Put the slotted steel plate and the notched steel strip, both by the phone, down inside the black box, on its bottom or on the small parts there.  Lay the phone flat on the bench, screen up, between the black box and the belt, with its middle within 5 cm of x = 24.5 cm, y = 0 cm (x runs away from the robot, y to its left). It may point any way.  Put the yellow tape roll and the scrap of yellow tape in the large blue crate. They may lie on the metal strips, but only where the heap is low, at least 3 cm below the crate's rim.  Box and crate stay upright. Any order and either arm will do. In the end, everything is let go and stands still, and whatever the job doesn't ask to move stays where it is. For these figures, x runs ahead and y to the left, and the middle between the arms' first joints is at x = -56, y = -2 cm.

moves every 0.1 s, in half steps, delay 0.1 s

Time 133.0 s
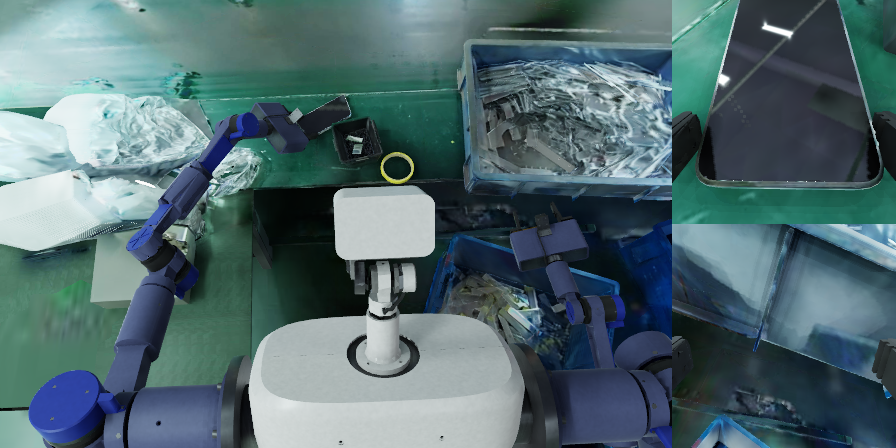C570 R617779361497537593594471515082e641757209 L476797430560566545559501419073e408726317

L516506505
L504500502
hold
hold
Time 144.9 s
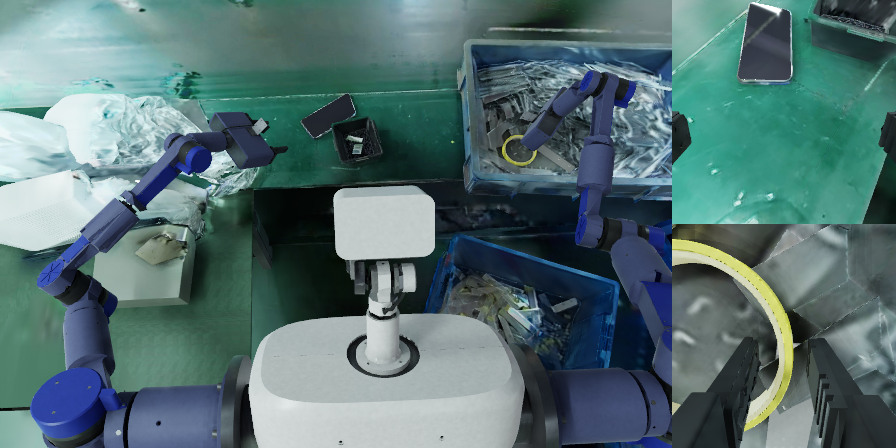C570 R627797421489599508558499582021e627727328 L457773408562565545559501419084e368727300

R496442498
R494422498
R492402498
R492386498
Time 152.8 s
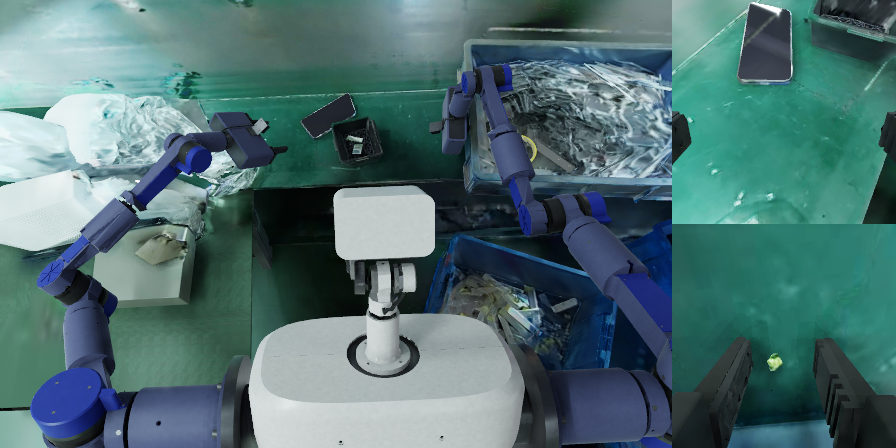C570 R572799420505600507506493600027e596717332 L457773408562565545559501419084e368727300

R508502498498496494500
R506500500
R506500500500498494500
R508504498500496492500
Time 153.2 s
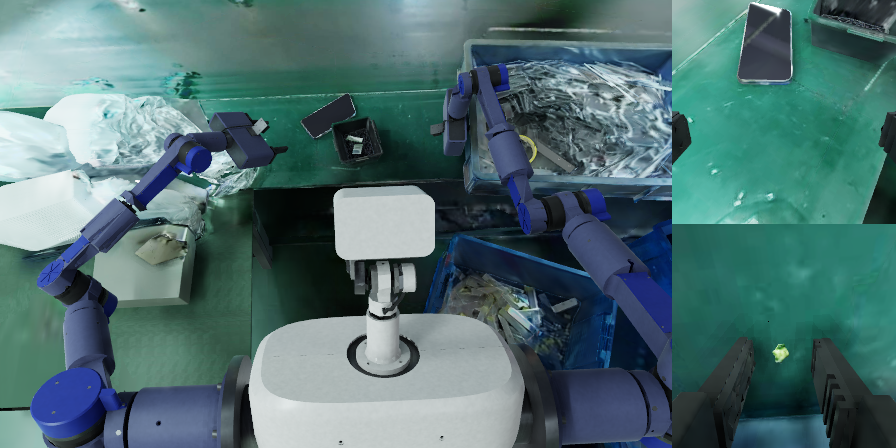C570 R574800419510599506504494600026e595716333 L457773408562565545559501419084e368727300

R506504498500496494500
R506502498
R504504500
R502508500
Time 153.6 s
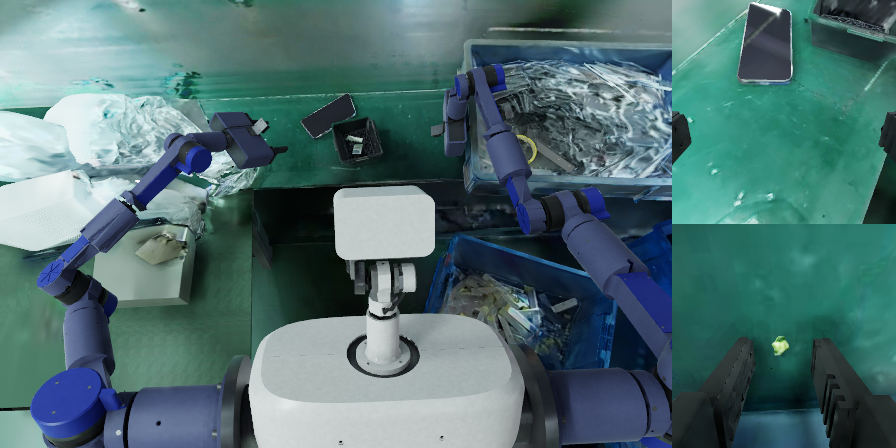C570 R575800419513599507501493600026e594716332 L457773408562565545559501419084e368727300

R500506500
R500506500
R500508500
R500500500
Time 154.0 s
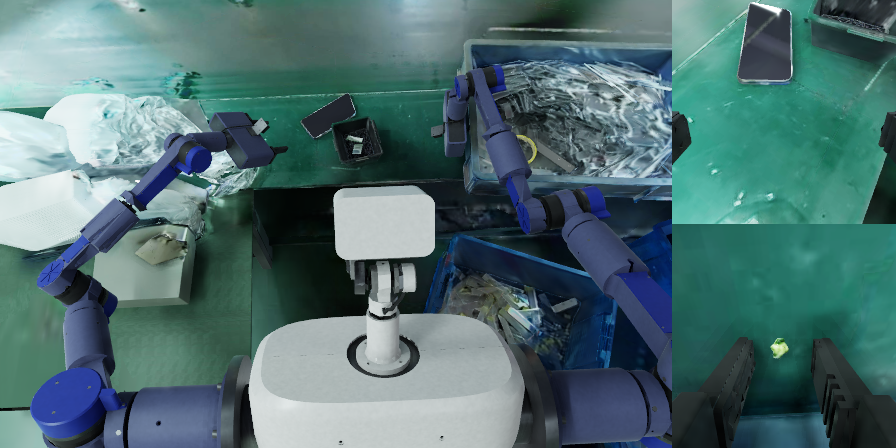C570 R575801419514599507501493600026e594715333 L457773408562565545559501419084e368727300

R500500500
hold
hold
R500502500500500500493
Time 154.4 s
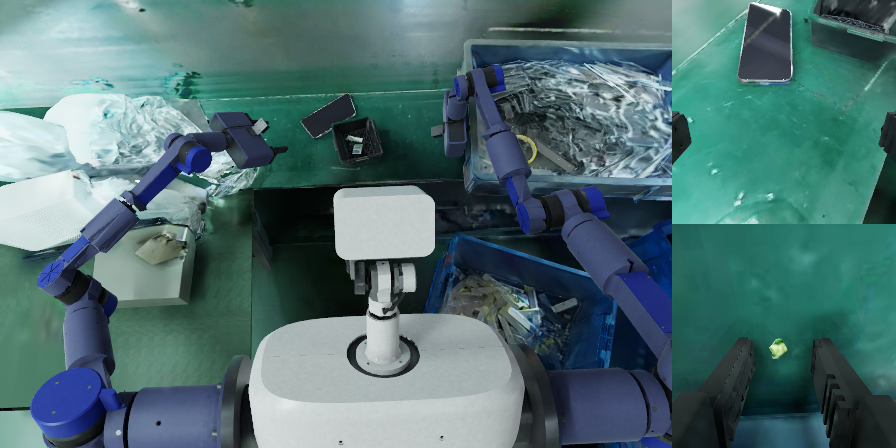C570 R575801419514599507501493600026e594715333 L457773408562565545559501419084e368727300

R500502500500500500493
R500502500500500500491
R500502500500500500493
hold
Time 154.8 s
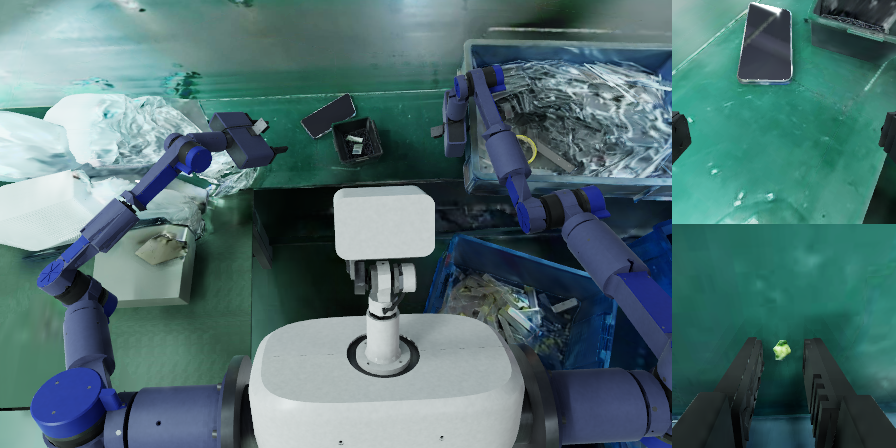C570 R575801419513599506500493600017e594715333 L457773408562565545559501419084e368727300

hold
hold
hold
R502502502500500500493
R500502502500500500493
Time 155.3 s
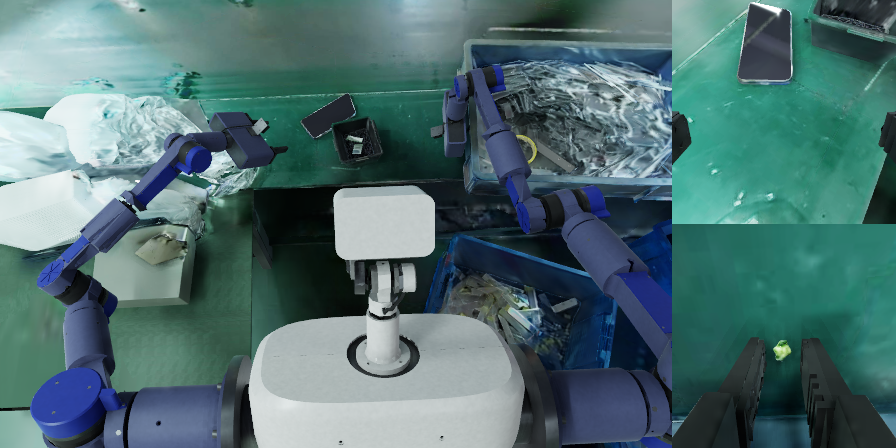C570 R575801419513599506500494600014e594715333 L457773408562565545559501419084e368727300

R500500502502502500487
R500500500502502500490
R500500500500500500495
R500502500500500500495
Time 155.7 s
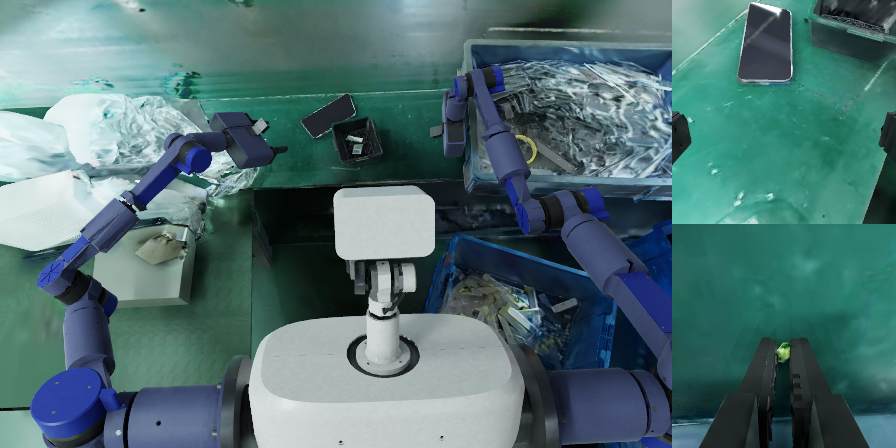C570 R575801419513599507501493600006e594715332 L457773408562565545559501419084e368727300

R500502500500500500495
hold
hold
hold
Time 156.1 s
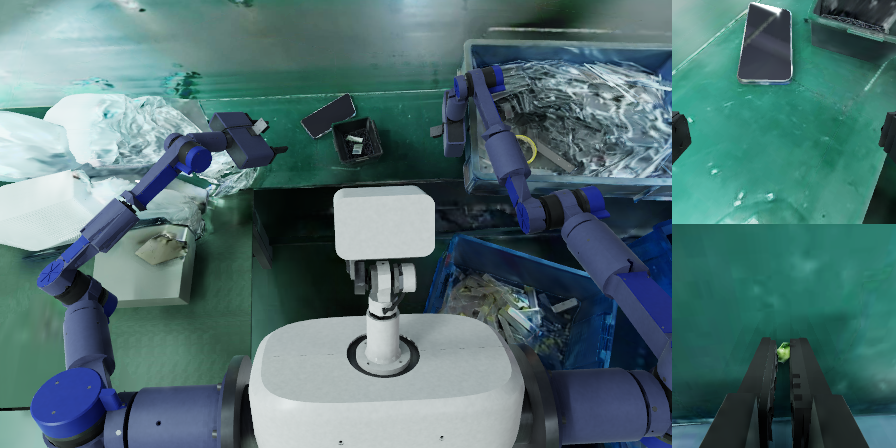C570 R575801419513599507501493600006e594715333 L457773408562565545559501419084e368727300

hold
R500486498
R498472498
R492452496
R492432496500502500495
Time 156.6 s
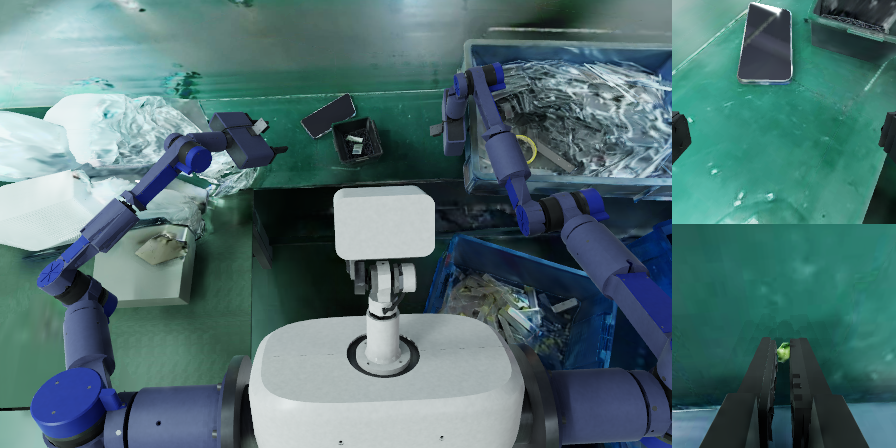C570 R574797419513599507501493600006e594717332 L457773408562565545559501419084e368727300

R486420495500504502495
R480412495500504504495
R480408495500506502494
R482408495500506502494
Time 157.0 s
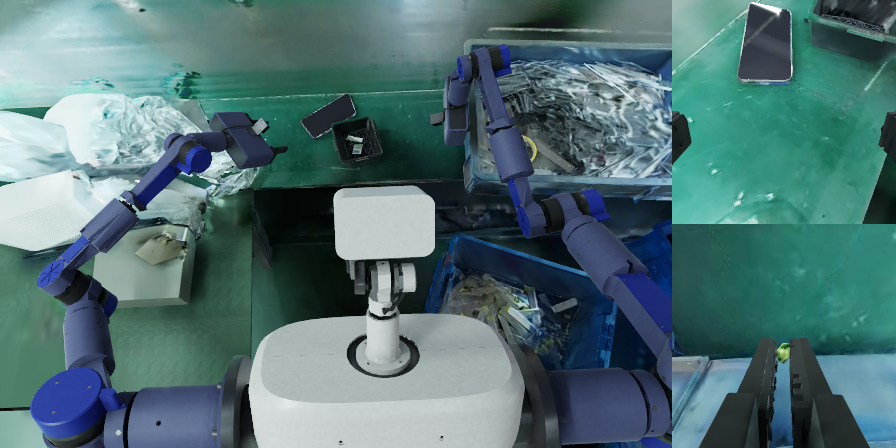C570 R571780417512599505504494600006e595717332 L457773408562565545559501419084e368727300

R506412494502508506494
R524416491502514508494
R557442491500518508494
R581466492499520510494
